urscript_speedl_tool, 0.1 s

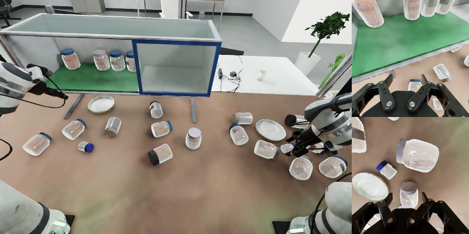R 604 710 501, -29 94 17, -42 3 -91, 88. L -609 579 724, 23 82 53, 93 -2 -36, 87. Camera 822, 2 71 71, 100 -3 0

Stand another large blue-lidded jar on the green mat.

speedl(in_tool([0.000, 0.000, 0.000, 0.00, 0.00, 0.00]), a=5) # right
rq_move(0) # right
speedl(in_tool([-0.143, -0.037, 0.019, 0.05, -0.48, -0.01]), a=5) # left
rq_move(1) # left
